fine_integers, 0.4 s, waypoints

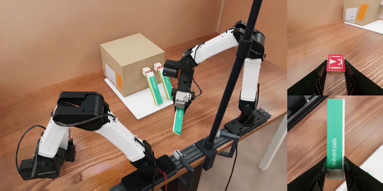R 185 -25 58, -25 31 -92, 68 73 6, 34. L 283 461 50, 81 -47 -34, -53 -85 -8, 32. Camera -428 527 844, 65 -39 -65, -52 -86 -1
18451,-2534,5751,-9925,-25908,-2855,3420,28281,46068,5042,22750,-7175,16303,3200

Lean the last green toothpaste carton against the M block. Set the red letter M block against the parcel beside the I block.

19243,-864,9826,-14088,-23814,-6368,0,30844,40462,7923,21199,-10549,18123,0
